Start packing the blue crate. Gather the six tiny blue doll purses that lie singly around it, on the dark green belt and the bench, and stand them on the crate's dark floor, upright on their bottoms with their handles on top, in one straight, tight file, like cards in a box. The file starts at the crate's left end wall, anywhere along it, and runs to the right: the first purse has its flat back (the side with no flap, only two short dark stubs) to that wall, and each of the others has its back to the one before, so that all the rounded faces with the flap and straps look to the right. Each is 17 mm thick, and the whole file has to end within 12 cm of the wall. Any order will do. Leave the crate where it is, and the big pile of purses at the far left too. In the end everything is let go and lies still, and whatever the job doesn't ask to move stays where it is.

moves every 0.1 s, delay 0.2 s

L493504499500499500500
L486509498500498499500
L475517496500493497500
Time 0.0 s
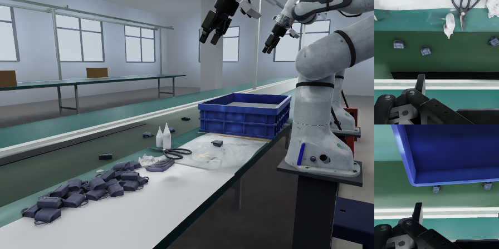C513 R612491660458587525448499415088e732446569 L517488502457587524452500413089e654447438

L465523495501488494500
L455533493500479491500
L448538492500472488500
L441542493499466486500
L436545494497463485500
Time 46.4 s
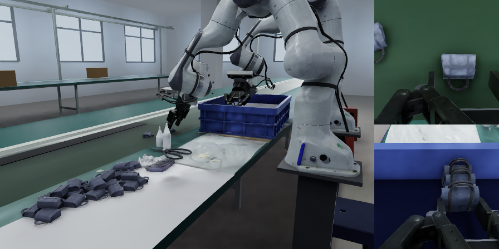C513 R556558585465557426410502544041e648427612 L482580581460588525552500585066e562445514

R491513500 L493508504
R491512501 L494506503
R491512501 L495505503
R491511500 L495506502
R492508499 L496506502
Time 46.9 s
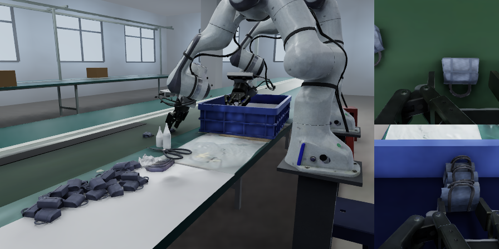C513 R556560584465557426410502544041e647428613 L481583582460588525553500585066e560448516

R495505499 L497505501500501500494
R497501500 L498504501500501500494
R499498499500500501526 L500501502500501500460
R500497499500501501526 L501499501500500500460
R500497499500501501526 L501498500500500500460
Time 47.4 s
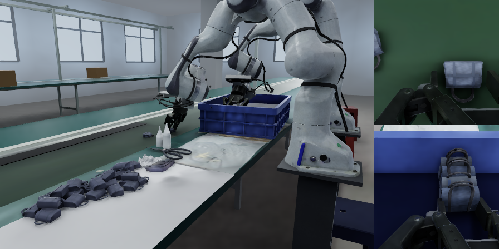C513 R554563584465557426410501544041e644430615 L479585582461588526554499584061e558449516

R501497500500500500521 L501498499499500500460
R505491508500500500509 L501490499500498499460
R507484515 L502481499500496499460
R511476524501500499500 L502472498501491498460
R515468530502500499500 L503465496501486496490
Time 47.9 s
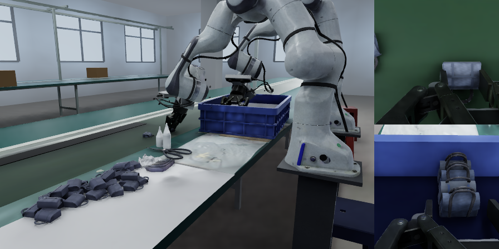C513 R553562583464557426410501544066e643430614 L479584583461588526554499584040e558450516

R521462540507499495522 L506461495502478494490
R526459546511499492523 L509461494504472492490
R530458555517499488522 L513460493505467491490
R533458560521500486510 L516461493506463491490
R534462567524500485500 L521459494507460491490
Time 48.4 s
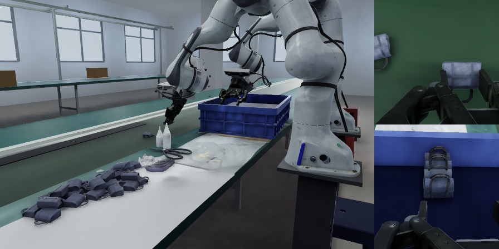C513 R553556595463561430411498545078e650427614 L477575584459588523541495591040e561444512

R533467572525501485500 L522457494507457491490
R531473575522502487500 L524455494508455492490
R528477577518502489500 L524454495508454493490
R526481579511502492500 L524454496509454494490
R526483580506502493500 L524455498509453495490
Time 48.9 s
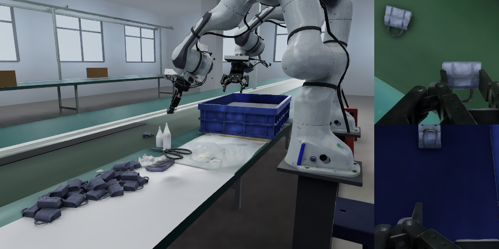C513 R560542622475584452410498543088e664421607 L480559585459590510489484598040e572436509

R527484580502501494500 L526457499509453497490
R525487581500500494500 L527459501509453498490
R523491580500499495500 L530461502510454499490
R521496580500498495500 L531461502509454501490
R521499577499498495500 L533463502509454502490
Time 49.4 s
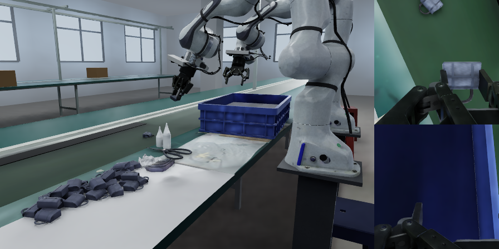C513 R567534650475588459411496546088e666422611 L487543586459591497438474575040e581431506

R521500573499497495500 L534463502509455503490
R520501565499497495500 L535465503509455505490
R519502558500497495500 L536467503508455507490
R518502548500497494500 L538470503508456508490
R517502541500498494500 L539472504507456510490
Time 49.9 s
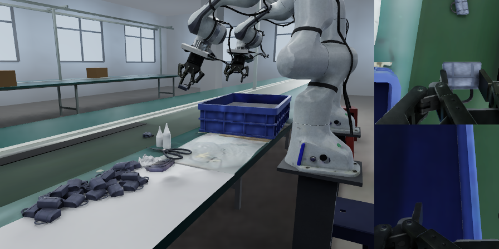C513 R571532676475588459411496546088e661425621 L497530588460591485410465526040e587429504

R516501531500498494500 L541475504507457511490
R516501524500498495500 L542477505507457512490
R516501516500497495500 L543482506507457514490
R516501510500497495500 L543487507507457515490
R516501507500497494500 L544494508506458516490
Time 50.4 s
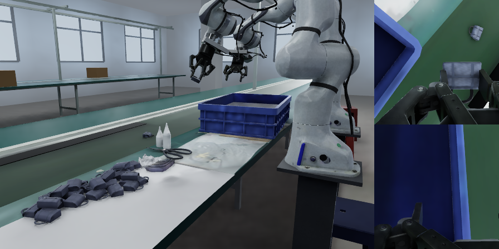C513 R572532688475588459412496546088e658428628 L511521590461588473415454472040e591429506

R516502505500498494500 L544499510506458517490
R516502505500498494500 L545504510506459517490
R516502505500498494500 L546508511506459518490
R513501505500499495500 L547513510507459518490
R508500504500500497500 L549516509507459519490
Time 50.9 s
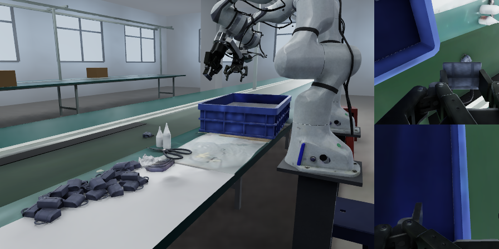C513 R573533689477588459411497545088e657428629 L526518593460583461452445432040e596431511

R503500502 L548521508507460519490
L547523507507460520490
L544527505507461522490
L541529503507461523490
L537531501507462524490
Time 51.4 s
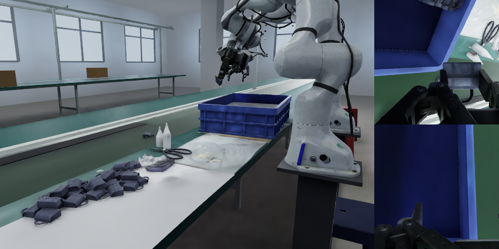C513 R576533691480589459410500544088e657428629 L541525595461577450506447415040e601437521

L535532500506463524490
L530531498506466524490
L527530497505468523490
L523528496505471522490
L520527495505473522490
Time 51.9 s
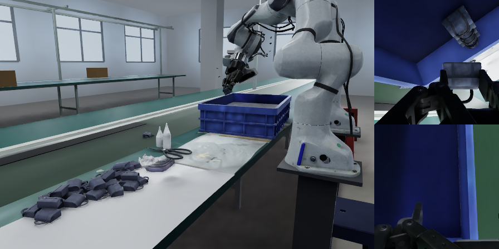C513 R576533691480589459410500544088e657428629 L551537595462570440556466425040e606446530

L517525494504475520490
L515524492504477519490
L513522491503480516490
L511522491503483514490
L511517492502487511490
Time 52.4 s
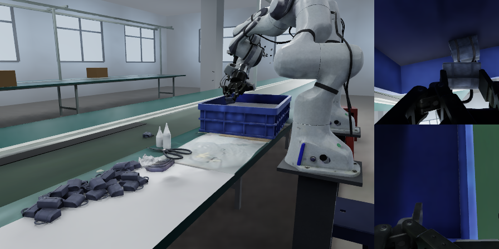C513 R576533690480589459410500544088e657428629 L554549593463564433582489444040e609454536

L511512494502490508490
L511506497502493505490
L512502499502495502490
L512500500502496501490
L512499500501496500490
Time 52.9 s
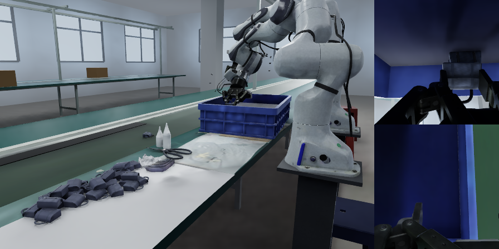C513 R576533690480589459410500544088e657428629 L554555590464561429589499454040e610458539

L512499500501497500490
L512500500501497500490
L510499500
L507499499
L503499498
